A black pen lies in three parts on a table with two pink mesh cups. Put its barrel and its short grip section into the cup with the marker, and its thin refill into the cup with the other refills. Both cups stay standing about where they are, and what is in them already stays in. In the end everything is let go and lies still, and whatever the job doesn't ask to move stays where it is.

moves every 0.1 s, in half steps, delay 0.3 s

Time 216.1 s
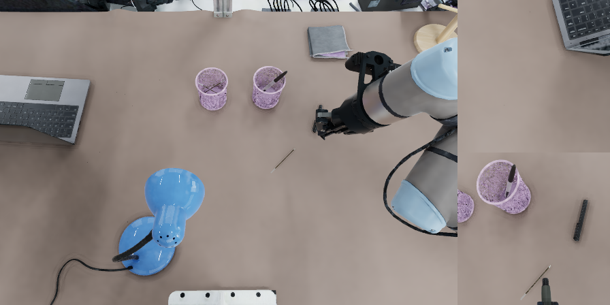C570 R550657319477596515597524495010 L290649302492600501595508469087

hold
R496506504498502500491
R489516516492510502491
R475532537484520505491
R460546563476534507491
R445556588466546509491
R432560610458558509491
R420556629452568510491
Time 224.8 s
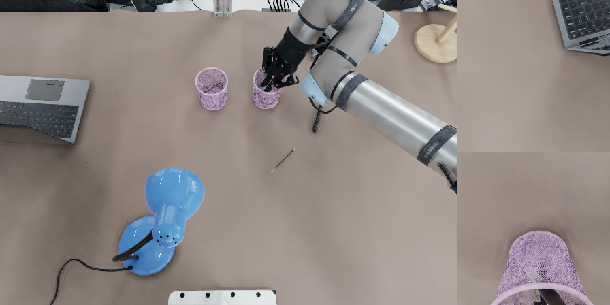C570 R523684365464591478551500414017 L290649302492600501595508469087

R506454500
R510454498
R516458493
R522460489
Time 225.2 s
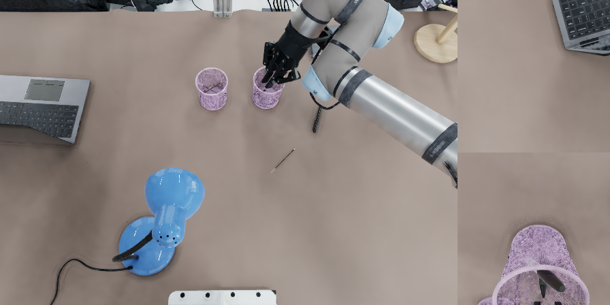C570 R523679365464591478551500414017 L290649302492600501595508469087

R524462487500500500506
R528462487500500500506
R528464487500500500508
R528464487502500500508
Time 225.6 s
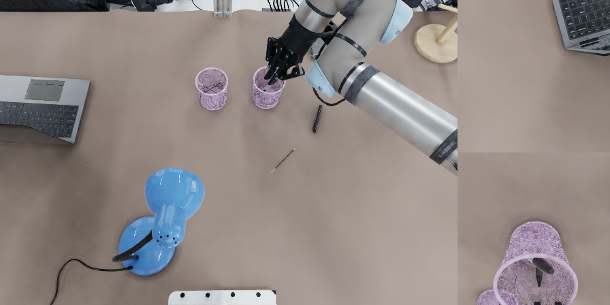C570 R525673364464591478551500414017 L290649302492600501595508469087

R528464485502500500505
R528464485
R530464485
R530464485
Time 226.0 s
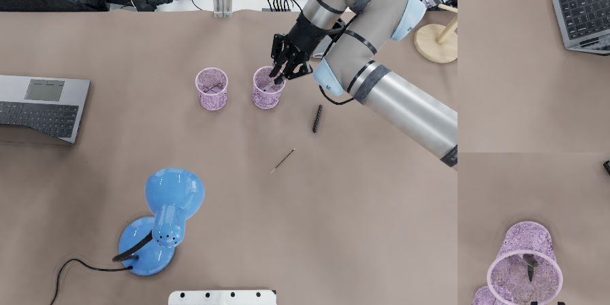C570 R528669362464591478551500414023 L290649302492600501595508469087

R530464485
R528464485
R528464485500502500506
R528464485500502500506
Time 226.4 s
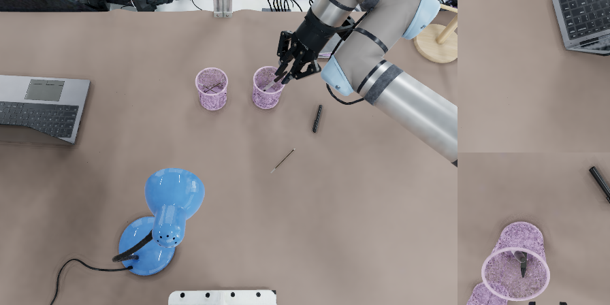C570 R531665360464591479551500414026 L290649302492600501595508469087

R522474489500502500506
R516482493500500500506
R510490498
R506494500
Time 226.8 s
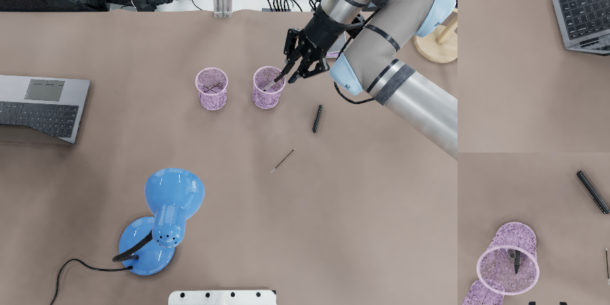C570 R534661358464591479551500414029 L290649302492600501595508469087

R502496500
hold
hold
hold
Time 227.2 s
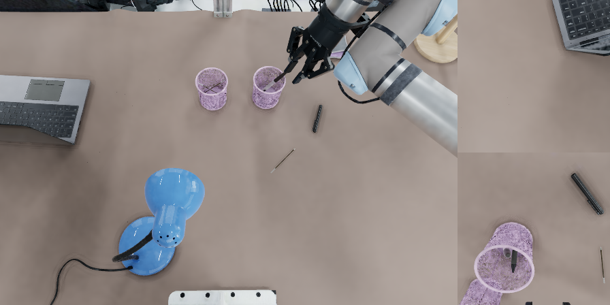C570 R536659357464591479551500414033 L290649302492600501595508469087

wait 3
R502506500
R504520496504498496500
R510542490510494492500
R517568479518490485500
R521590469525484479500
R531610461531478473500
R536622455537474467500
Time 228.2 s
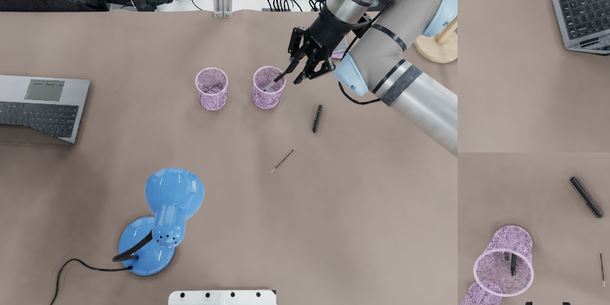C570 R537661357465592480551500414033 L290649302492600501595508469087

R544628450543468463500
R550626446547466458500
R556618444551462456500
R558606444552458454500
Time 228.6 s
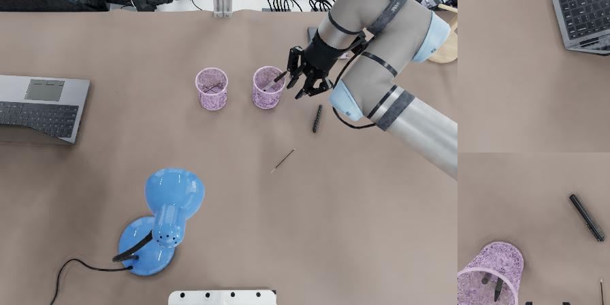C570 R540673353477597489558505419033 L290649302492600501595508469087

R558588444554456454500
R556568446554456454500
R552548448554454454500
R546528450555456456500
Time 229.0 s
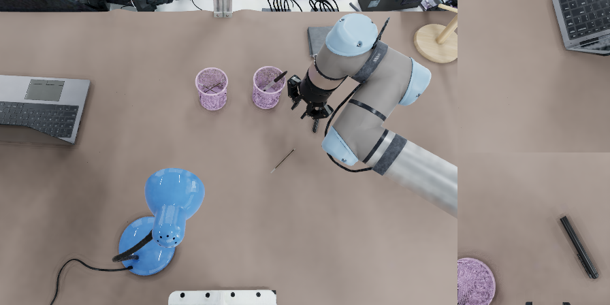C570 R546686348492600505569509428033 L290649302492600501595508469087

R538508453553456458500
R532492455551458460500
R525480457547462464500
R519472461541466469500
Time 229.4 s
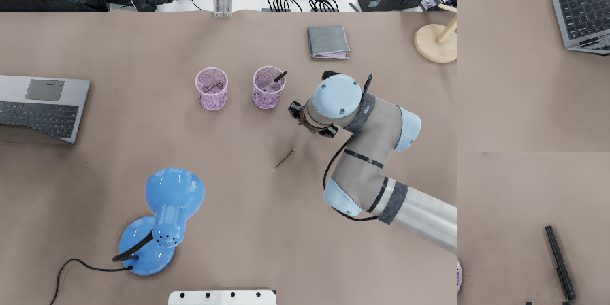C570 R554695341510595531584508447033 L290649302492600501595508469087

R513468466535472475500
R509470472529476479500
R503476478522482485500
R502484486514488490500
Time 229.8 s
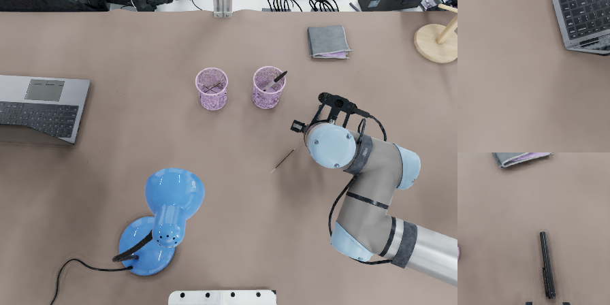C570 R557694336517586549592504461033 L290649302492600501595508469087

R500492490508494494500
R498496494
R498500496
R498500496
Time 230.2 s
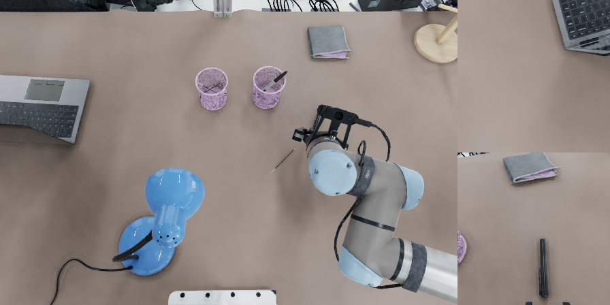C570 R558690333518577560595501470033 L290649302492600501595508469087

hold
hold
hold
hold
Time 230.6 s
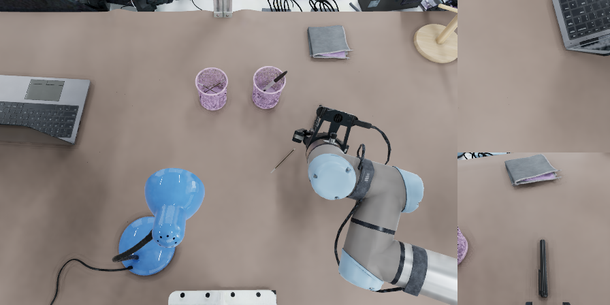C570 R558690333519576562596500471033 L290649302492600501595508469087

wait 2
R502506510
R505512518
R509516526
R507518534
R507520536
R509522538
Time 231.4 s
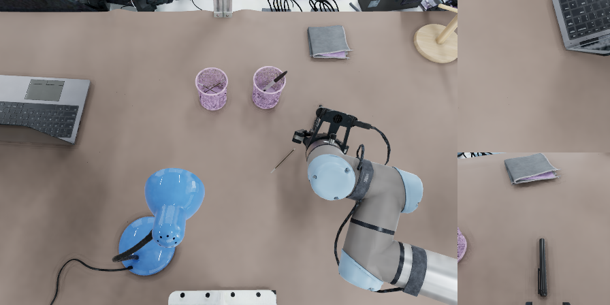C570 R559691333519577561596500471033 L290649302492600501595508469087

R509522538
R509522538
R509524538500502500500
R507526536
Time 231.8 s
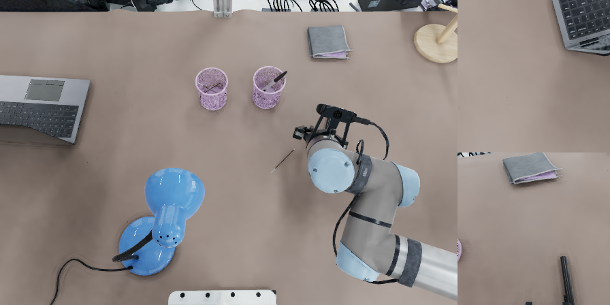C570 R560693337519577561596500471033 L290649302492600501595508469087

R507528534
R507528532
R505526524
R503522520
